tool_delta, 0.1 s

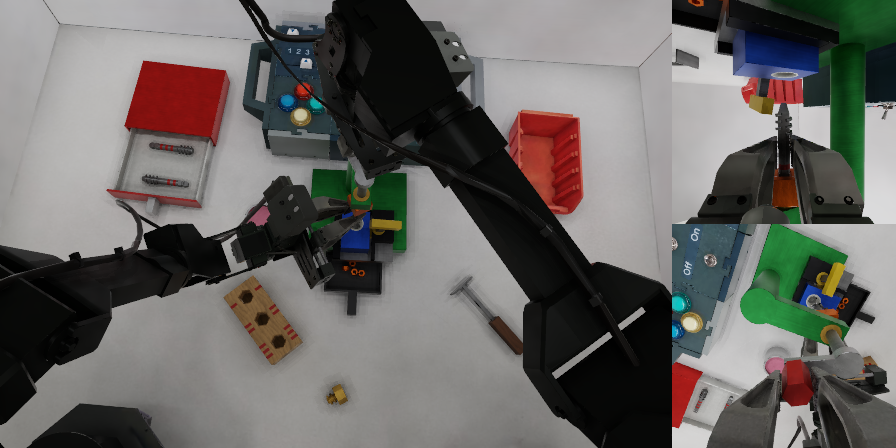R 25 504 255, 0 100 0, 35 0 -94, 20. L 37 651 216, 86 32 40, -43 0 90, 10. Camera 774, 1 96 29, 100 -1 0

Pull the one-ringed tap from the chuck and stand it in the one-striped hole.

R500500500500500500480 L510500502500500500490
